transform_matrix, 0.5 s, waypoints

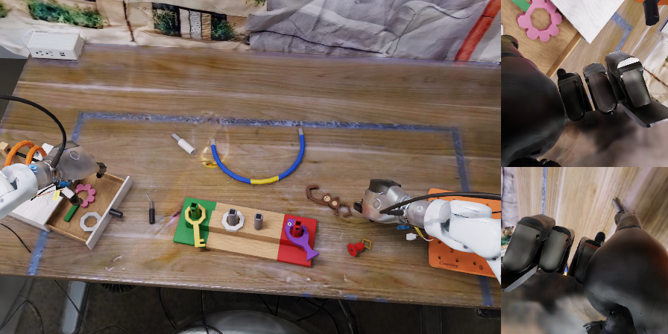R 533 -296 54, 46 -20 -87, -40 -92 0, 27, tips -1 -143 243, -1 -180 244, 9 -146 145, 33 -145 138, 48 -147 128. L 517 398 85, 10 24 -97, 93 -36 1, 65, tips -44 133 234, -44 210 234, -13 155 133, 7 158 128, 24 168 121. Camera -8 -32 1105, 51 4 -86, 8 -100 0
right matrix: 0.797 -0.397 0.455 0.533 -0.345 -0.918 -0.196 -0.296 0.495 -0.001 -0.869 0.054; gripper: 0.027; thumb: -0.001 -0.143 0.243; index: -0.001 -0.180 0.244; middle: 0.009 -0.146 0.145; ring: 0.033 -0.145 0.138; little: 0.048 -0.147 0.128
left matrix: 0.344 0.934 0.098 0.517 0.903 -0.358 0.237 0.398 0.256 0.007 -0.967 0.085; gripper: 0.065; thumb: -0.044 0.133 0.234; index: -0.044 0.210 0.234; middle: -0.013 0.155 0.133; ring: 0.007 0.158 0.128; little: 0.024 0.168 0.121

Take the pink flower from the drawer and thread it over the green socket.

right matrix: 0.796 -0.397 0.456 0.533 -0.344 -0.918 -0.197 -0.296 0.497 0.000 -0.868 0.054; gripper: 0.029; thumb: 0.000 -0.143 0.243; index: -0.001 -0.180 0.243
left matrix: 0.294 0.952 0.081 0.521 0.919 -0.305 0.248 0.415 0.261 0.002 -0.965 0.059; gripper: 0.068; thumb: -0.044 0.134 0.234; index: -0.043 0.210 0.234
